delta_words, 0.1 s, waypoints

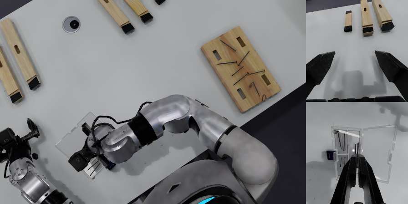R -167 722 -2, -37 92 -14, -68 -16 72, 2. L -392 741 55, -48 53 70, 85 10 51, 85. Camera 773, 0 98 18, 100 0 0

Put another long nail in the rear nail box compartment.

R down 17 away 1 tipaway 0 close 2 L right 0
